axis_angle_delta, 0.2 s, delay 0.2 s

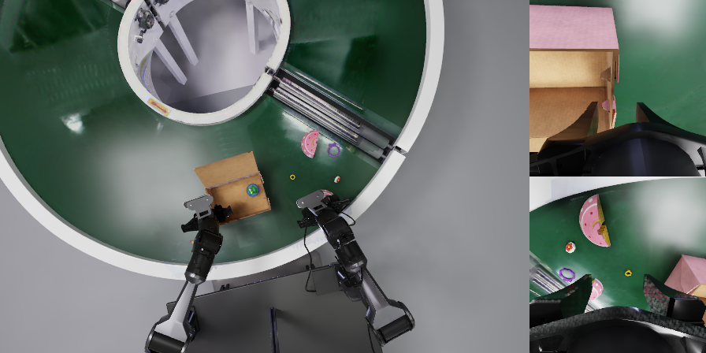R 292 -243 149, 26 -1 -96, -20 98 -7, 66. L 362 99 116, 44 12 -89, -10 99 9, 38. Camera 380 -85 1189, 4 -2 -100, -26 -97 1

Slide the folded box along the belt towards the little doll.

right position: 0.0 -0.5 -4.5; rotation: 0.30 0.37 0.88 7.6; gripper: 7.2
left position: 0.9 -0.5 -0.7; rotation: -0.54 -0.65 -0.53 4.3; gripper: 3.6
